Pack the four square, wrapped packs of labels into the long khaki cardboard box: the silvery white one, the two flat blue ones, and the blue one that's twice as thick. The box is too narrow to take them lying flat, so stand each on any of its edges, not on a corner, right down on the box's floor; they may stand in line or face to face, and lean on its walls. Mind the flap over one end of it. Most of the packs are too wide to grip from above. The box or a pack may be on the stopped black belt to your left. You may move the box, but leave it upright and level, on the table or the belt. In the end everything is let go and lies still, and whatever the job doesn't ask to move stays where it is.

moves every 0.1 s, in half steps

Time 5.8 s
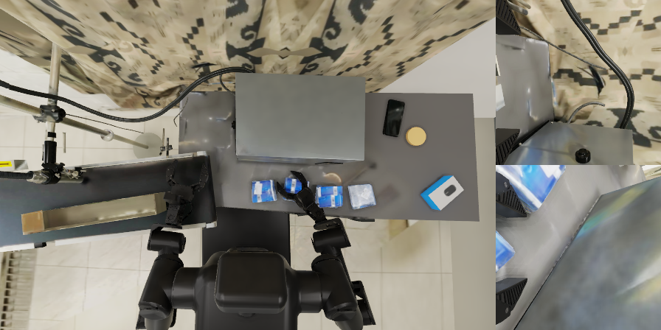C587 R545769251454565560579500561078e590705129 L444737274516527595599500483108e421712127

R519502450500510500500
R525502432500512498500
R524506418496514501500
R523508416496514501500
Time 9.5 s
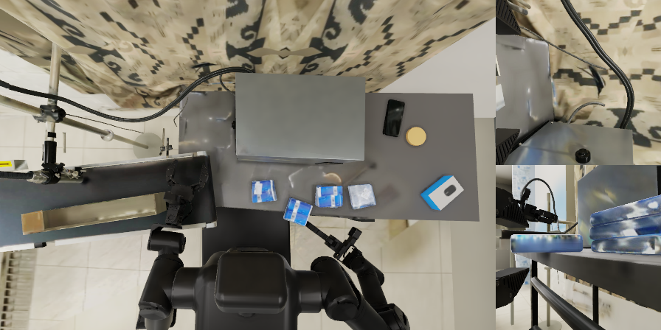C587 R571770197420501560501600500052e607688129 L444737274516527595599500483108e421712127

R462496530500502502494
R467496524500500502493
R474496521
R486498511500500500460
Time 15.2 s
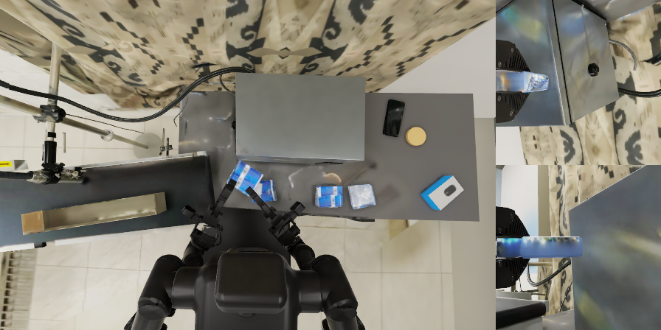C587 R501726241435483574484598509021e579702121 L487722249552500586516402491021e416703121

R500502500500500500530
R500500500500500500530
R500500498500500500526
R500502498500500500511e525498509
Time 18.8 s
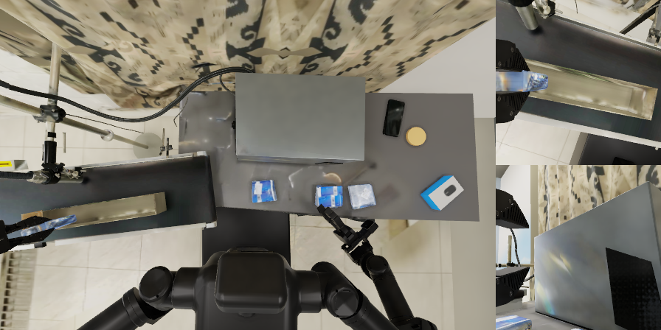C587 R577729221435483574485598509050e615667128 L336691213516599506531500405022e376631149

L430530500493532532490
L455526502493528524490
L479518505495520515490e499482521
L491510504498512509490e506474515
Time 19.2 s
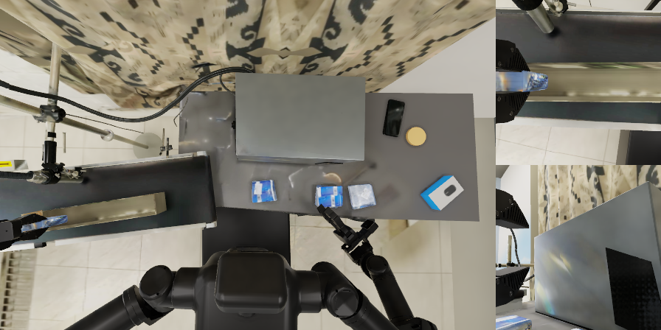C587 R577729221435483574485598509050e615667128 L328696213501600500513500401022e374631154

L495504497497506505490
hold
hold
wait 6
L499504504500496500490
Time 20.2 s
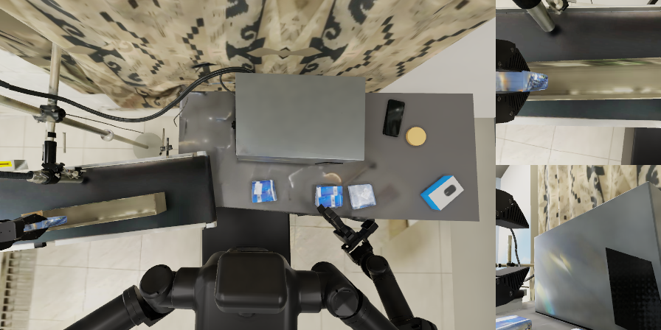C587 R577729221435483574485598509050e615667128 L327697213500600499512499401022e375630155

L500510510500494500490
L503538505
L502562501
L503574497
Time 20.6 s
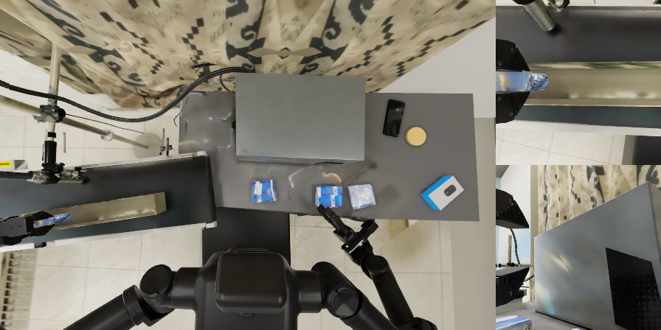C587 R577729221435483574485598509050e615667128 L327705214499600500514500401022e374631155

L504574499
L503576497
L503576497
L503574497
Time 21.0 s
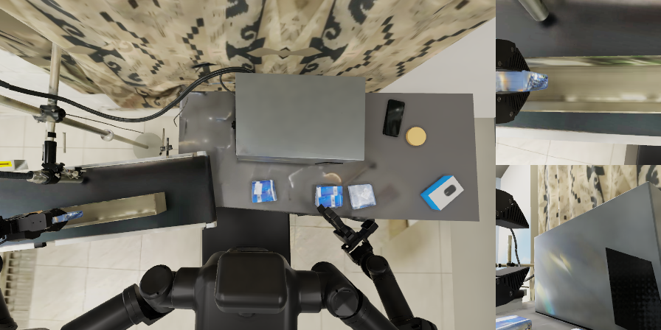C587 R577729221435483574485598509050e615667128 L327720214499600500514500401022e373635156

L503572497
L503552497
L503534497
L502518500
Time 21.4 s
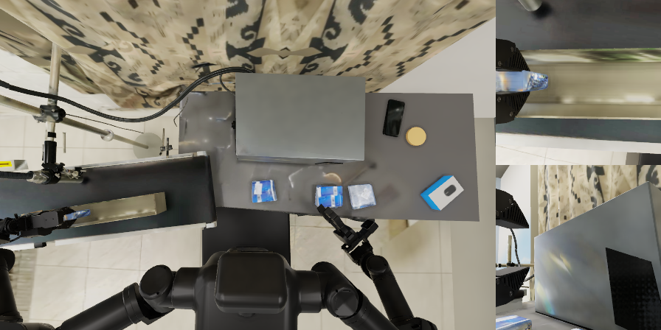C587 R577729221435483574485598509050e615667128 L327729214500600500514500401022e371637157

L502508500
hold
hold
R509506504499502494500 L500502500500500500514
R517510510499504488500 L500502500500500500512
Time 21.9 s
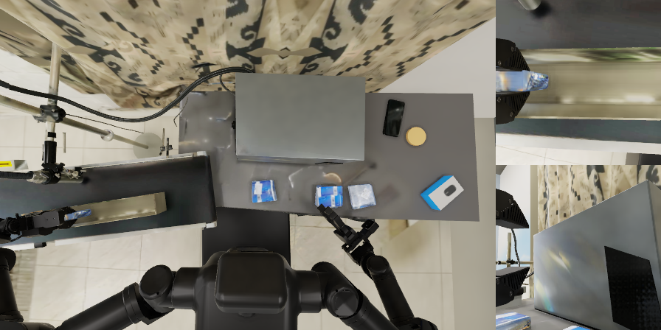C587 R578730221435486574487599508050e615666127 L327730214500600500514500401026e371637157

R536520522500506473500 L502502500500500500510
R546528530498504459500 L502500500
R554530536498502449506 L502492500
R558530537497500443506 L502482500
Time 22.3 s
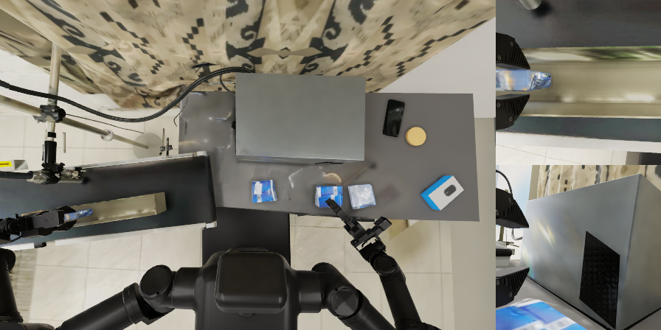C587 R588737228435509576519598506053e615663127 L327729213499600499514499401032e371637157

R561526539498496439513 L500462502
R562522537498494439511 L500450502
R566520536496492439515 L499458502
R568520535496490439511 L500474502
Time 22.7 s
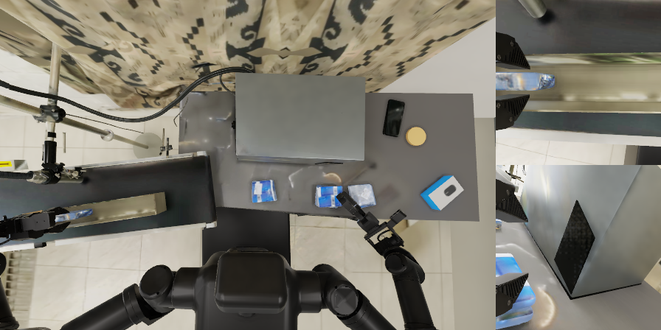C587 R600743234442536573556583503066e616659128 L328721214500600499514500401033e372635156

R573518538496490441515e509494510 L500488500
R577520537494490442511e509498512
R582518540496492441513
R581520538494492442509
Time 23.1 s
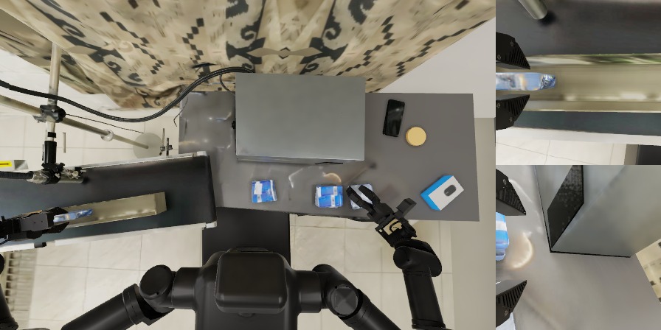C587 R619750242463565566589545505083e619657132 L327720214499600500514500401033e373634156

R576528535492492442506
R572534534493492444500
R550536527493496454500
R532538521494498465500
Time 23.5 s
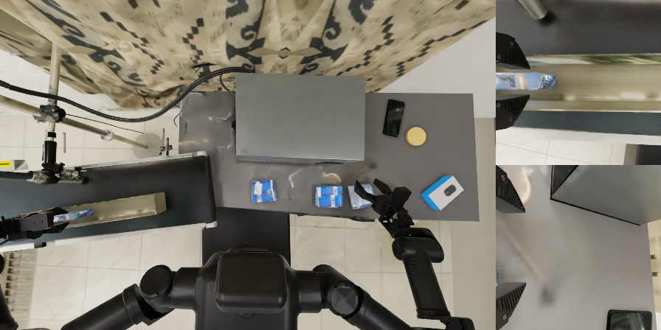C587 R634757248490578561599508506087e624657138 L327720214500600500514500401033e373634156

R510532514495498479500
R498522511497498486500
R495510505501498494500
R492502502e497510497
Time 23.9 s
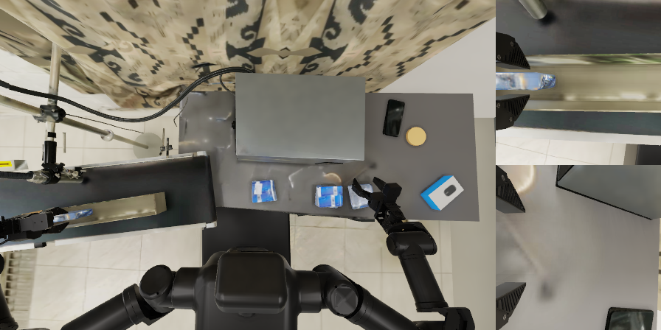C587 R635761249497580560600499507087e625658142 L327720214500600500514500401033e373634156

hold
hold
hold
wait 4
R500510502
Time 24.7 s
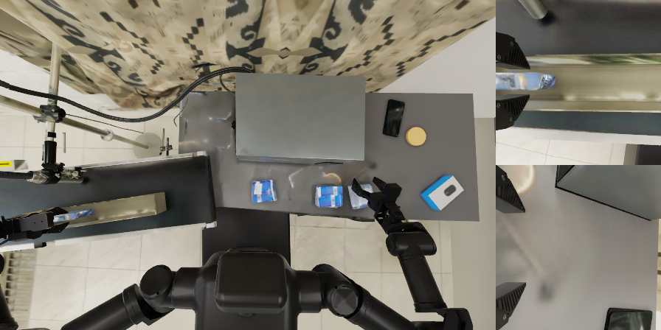C587 R634761250496580560600500507087e625659141 L327720214500600500514500401033e373634156

R501522504
R501536506
R500548508
R499540506
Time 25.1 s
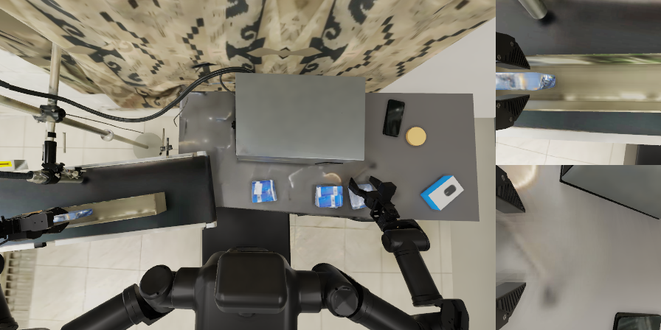C587 R634768251496580560600500507087e626661144 L327720214500600500514500401033e373634156

R501526504
R504512491
R504504474
R504500448500496500500
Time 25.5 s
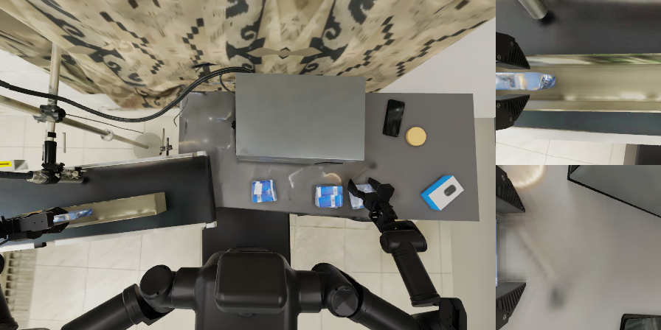C587 R634771248495580560600500508087e626662143 L327720214500600500514500401033e373634156

R504500431500494500500
R510504422498496499500
R508504420498496500500
R504504421498494500500e467490448
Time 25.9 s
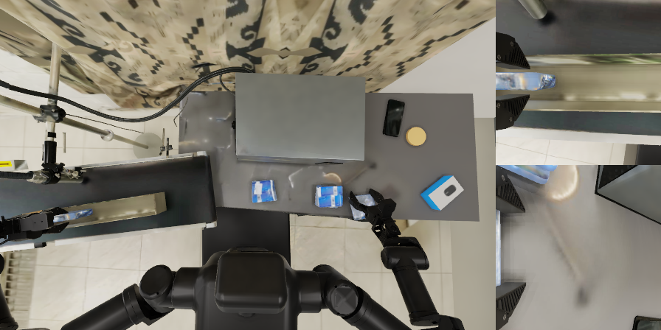C587 R635770233492580560599500513087e621658134 L327720214500600500514500401033e373634156

R506504422498494499500e466492451
R505500445
R506500464
R504486481
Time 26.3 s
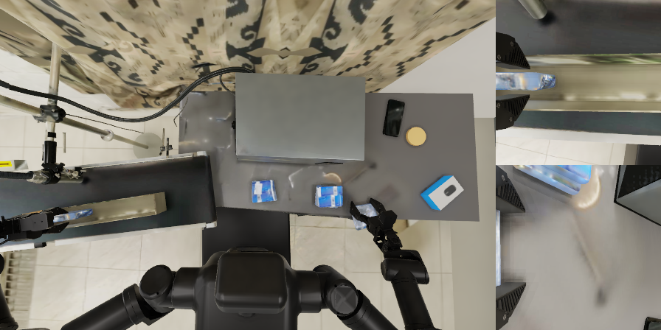C587 R635770223491580560599499515087e616656127 L327720214500600500514500401033e373634156

R504470491
R499446494506496490500
R494434491512492481500
R475452463514492466483
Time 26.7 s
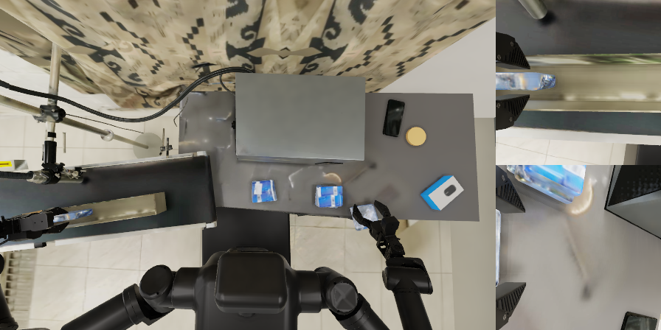C587 R634760221498577564597487519085e610651121 L327720214500600500514500401033e373634156

R459474440513492452483
R446504420509498451475
R448520418507500453483e422508447
R451532415507502453478e425526454
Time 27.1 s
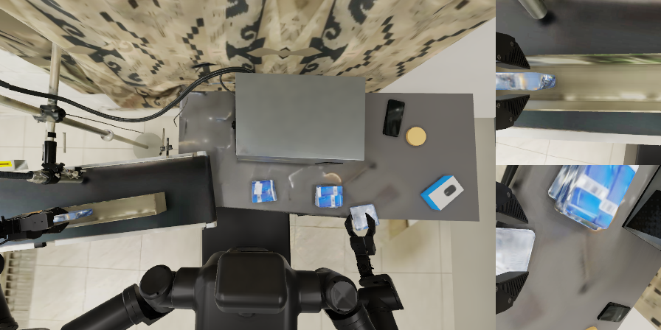C587 R626760206525567570583448520059e595649111 L327720214500600500514500401033e373634156

R460534419508504449485
R467540423506504449489
R479540429508506447495
R489534445510506446500e472580494
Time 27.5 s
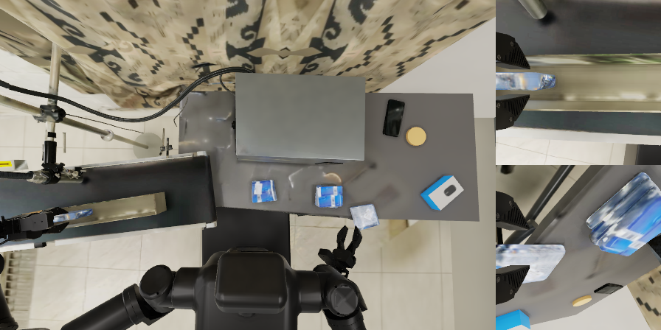C587 R622765191552545573554417513047e583661105 L327720214500600500514500401033e373634156

R496534456510504448500e485588506
R501528477510500448500
R511524487512504446500
R517516502512504454500e495594532
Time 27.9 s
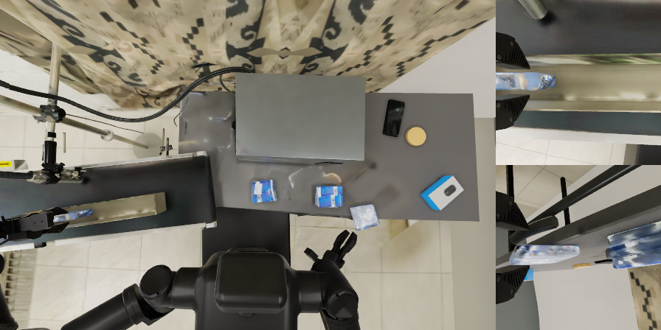C587 R624769186566515574517402505046e578680107 L327720214500600500514500401033e373634156

R517512512510502463500e515578538
R512506518506498474500
R507506513505498485500
R505502505502500493500
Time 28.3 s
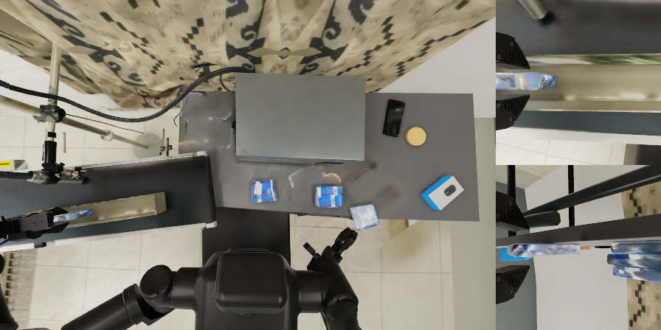C587 R626770188567500575500400500046e580690112 L327720214500600500514500401033e373634156

Re510504506
Re511500504
hold
hold
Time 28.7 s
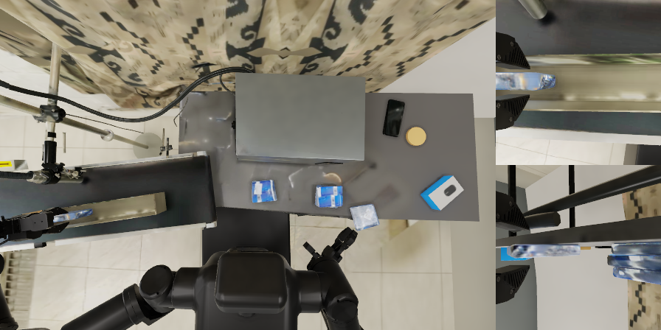C587 R626770188567500574500400500046e581691113 L327720214500600500514500401033e373634156

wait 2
R508500508
R517500519
R528498530500502498494
R534498537500502498494
